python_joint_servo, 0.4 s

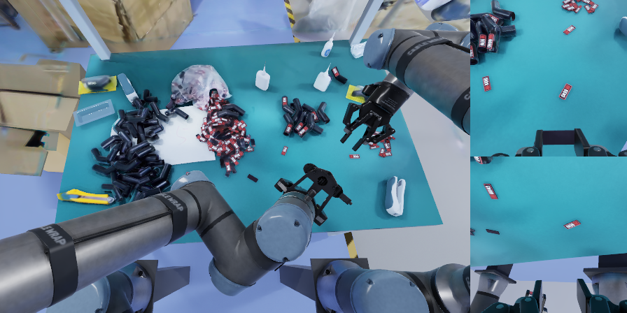R joints -93 -107 -101 -106 119 10, 376 -323 157, -59 51 -63, -50 -84 -22, 38. L joints -142 -95 -133 -11 95 -6, 235 -183 137, 39 -37 -84, -70 -71 -1, 33. Camera 82 -2 761, 39 0 -92, -1 -100 0
right.servo_j([-1.625, -1.867, -1.769, -1.850, 2.074, 0.171])
right.gripper.move(0.038)
left.servo_j([-2.485, -1.653, -2.316, -0.187, 1.661, -0.112])
left.gripper.move(0.033)

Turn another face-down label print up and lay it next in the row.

right.servo_j([-1.540, -2.093, -1.694, -2.438, 2.337, -0.842])
right.gripper.move(0.041)
left.servo_j([-2.442, -2.033, -2.477, 0.825, 1.702, -0.284])
left.gripper.move(0.000)
